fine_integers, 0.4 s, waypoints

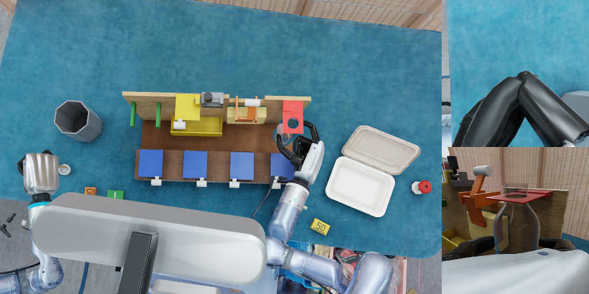R 456 -175 180, 74 67 1, 67 -74 -1, 55, tips -19 87 125, -34 128 146, -35 76 91, -47 74 74, -60 69 60. L 276 460 111, 17 44 -88, 98 -5 17, 16, tips 7 97 112, 29 108 143, 31 83 91, 43 85 73, 56 79 58. Camera 228 -37 1107, 17 3 -98, 16 -99 0
45597,-17545,17958,-17839,-6787,-17860,5457,-1917,8742,12498,-3425,12833,14560,-3470,7627,9086,-4713,7419,7441,-6045,6939,5995,27550,45979,11064,-20406,-20152,-6596,1575,675,9679,11237,2924,10776,14277,3060,8327,9079,4302,8464,7280,5637,7872,5817

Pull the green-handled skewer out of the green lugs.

45618,-17572,17979,-17838,-6796,-17848,3880,-1922,8716,12532,-3424,12761,14550,-3469,7627,9084,-4713,7419,7440,-6045,6939,5994,27013,49814,8924,-21624,-23919,-3753,0,683,9671,11265,2921,10750,14264,3060,8327,9079,4302,8464,7280,5637,7872,5816
